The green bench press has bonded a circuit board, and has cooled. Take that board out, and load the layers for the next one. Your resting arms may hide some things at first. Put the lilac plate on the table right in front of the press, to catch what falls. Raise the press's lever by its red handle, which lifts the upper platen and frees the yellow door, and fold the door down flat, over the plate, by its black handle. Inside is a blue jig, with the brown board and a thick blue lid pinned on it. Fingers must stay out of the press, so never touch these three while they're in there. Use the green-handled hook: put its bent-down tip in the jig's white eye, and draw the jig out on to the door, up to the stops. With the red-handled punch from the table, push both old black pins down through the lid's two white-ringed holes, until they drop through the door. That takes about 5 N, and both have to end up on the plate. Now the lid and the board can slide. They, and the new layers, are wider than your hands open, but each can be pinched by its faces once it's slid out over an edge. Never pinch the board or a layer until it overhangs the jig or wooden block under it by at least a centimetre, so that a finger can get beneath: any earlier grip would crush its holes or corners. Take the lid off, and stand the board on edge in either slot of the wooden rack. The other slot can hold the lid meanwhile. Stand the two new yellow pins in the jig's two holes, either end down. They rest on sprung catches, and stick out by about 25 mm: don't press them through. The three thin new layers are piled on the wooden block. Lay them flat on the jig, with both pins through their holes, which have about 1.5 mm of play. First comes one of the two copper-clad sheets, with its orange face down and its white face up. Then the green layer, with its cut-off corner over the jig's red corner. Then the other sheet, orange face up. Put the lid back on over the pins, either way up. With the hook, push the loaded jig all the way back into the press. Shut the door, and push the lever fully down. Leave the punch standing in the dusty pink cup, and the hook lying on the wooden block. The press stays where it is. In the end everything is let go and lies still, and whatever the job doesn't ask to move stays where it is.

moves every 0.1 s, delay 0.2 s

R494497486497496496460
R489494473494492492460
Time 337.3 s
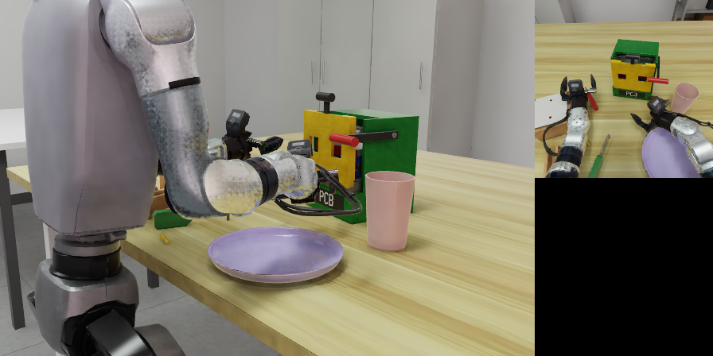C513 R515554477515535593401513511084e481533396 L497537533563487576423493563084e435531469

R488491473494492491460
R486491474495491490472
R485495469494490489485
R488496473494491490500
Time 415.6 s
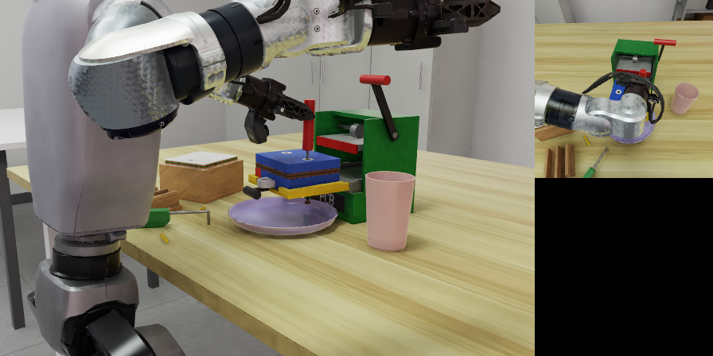C513 R555485387597492524475500597000e472500353 L517522477584537540542501409018e449492493

L501506500
L501506499
L501502500
hold
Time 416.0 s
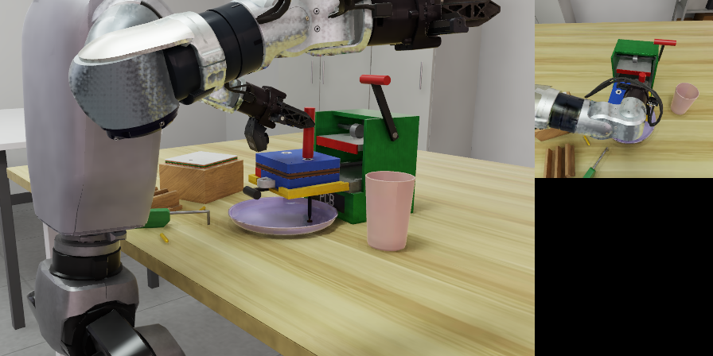C513 R555485387597492524475500597000e472500353 L517525478584537540542502409018e449494493

hold
hold
L500490499
L501481499
L501473500
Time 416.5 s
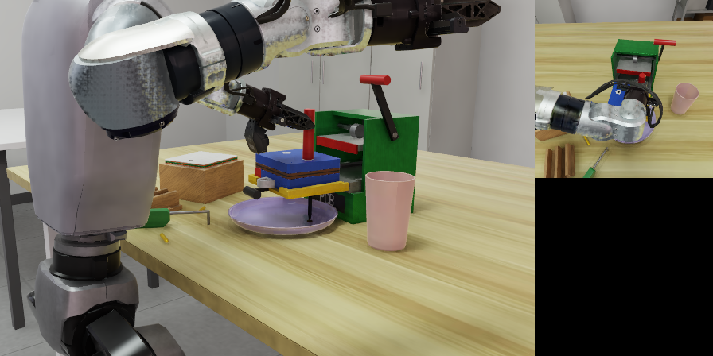C513 R555485387597492524475500597000e472500353 L517525478584537540542502409018e450494493

L501469500
L501464500
L501459500
L493470513
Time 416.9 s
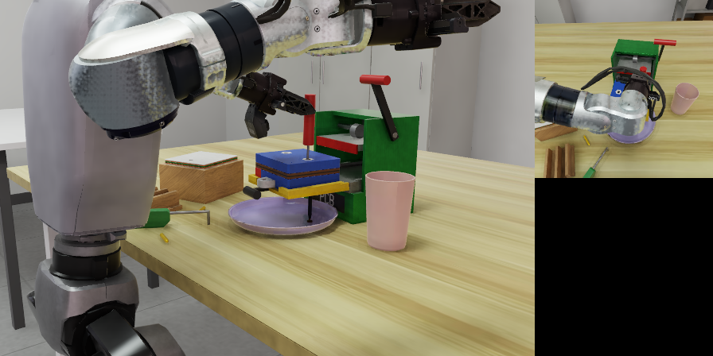C513 R555485387597492524475500597000e472500353 L517518478584537540542502409018e449488493

L486483524
L485492525
L489495518
L492496515
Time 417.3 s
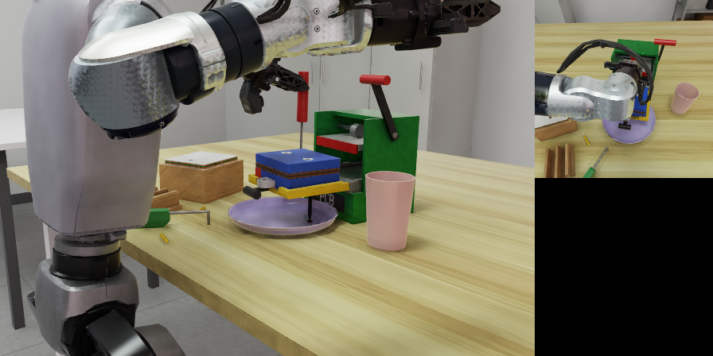C513 R555485387597492524475500597000e472500353 L514510484583537542544502410018e443482496

L493497514
L494496511
L495497510
L496496508
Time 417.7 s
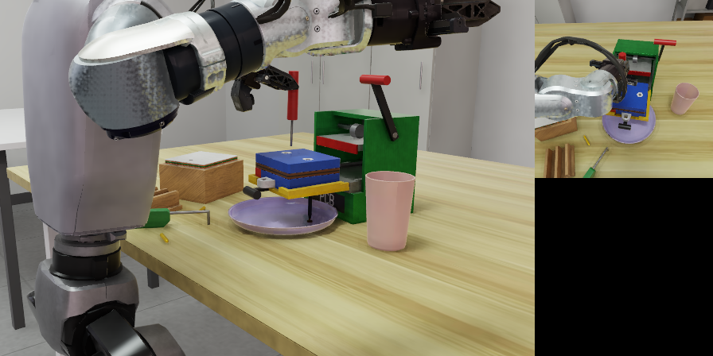C513 R555485387597492524475500597000e472500353 L510510490583538540543501410018e435481498

L498496506
L499499503
L500502502
L501503502
